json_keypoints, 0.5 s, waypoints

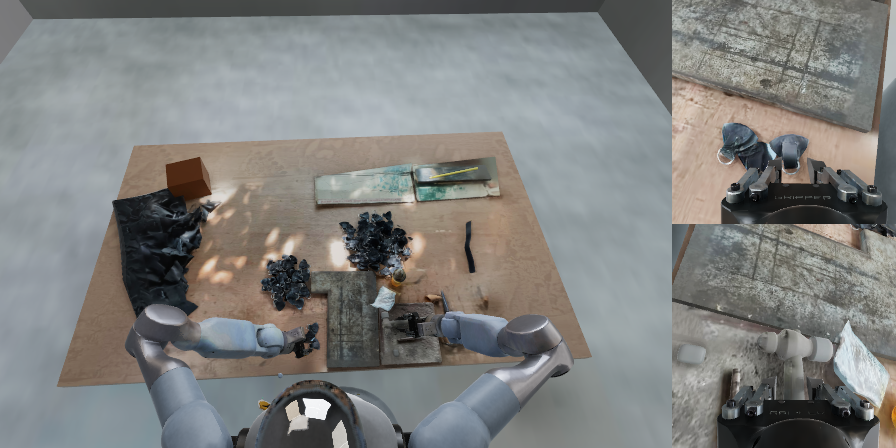R 387 -279 38, 24 49 -84, 94 8 32, 33. L 311 65 19, 10 -40 -91, -97 -26 1, 28. Camera 63 -29 1414, 50 -1 -87, -2 -100 0
{"right": {"points": [357.5, -337.9, 138.3, 361.7, -280.9, 29.5, 412.0, -276.6, 46.8]}, "left": {"points": [299.7, 112.3, 128.8, 288.1, 58.4, 19.5, 334.8, 71.0, 19.0]}}

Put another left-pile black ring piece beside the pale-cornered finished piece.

{"right": {"points": [359.4, -362.6, 210.5, 344.6, -307.9, 94.6, 433.6, -299.7, 125.8]}, "left": {"points": [388.1, 131.1, 184.2, 376.4, 85.0, 71.4, 422.9, 99.3, 71.2]}}
